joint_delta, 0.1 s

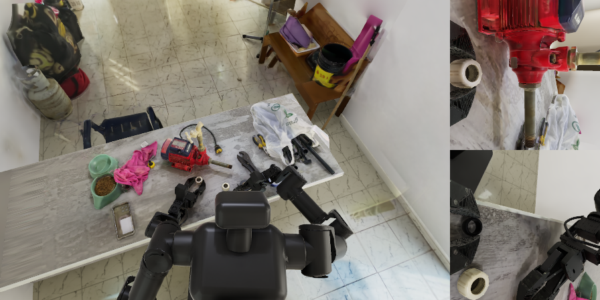R joints -21 -34 38 -105 -3 11 80, 303 9 19, -34 75 -56, 90 43 3, 25. L joints 33 23 1 -132 18 23 -6, 408 188 15, 87 -33 -37, -34 -94 4, 38. Camera -148 25 1228, 52 3 -85, 3 -100 -1

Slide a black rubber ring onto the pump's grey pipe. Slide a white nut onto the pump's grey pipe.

R488484491477508429509475 L484473537418574636538462
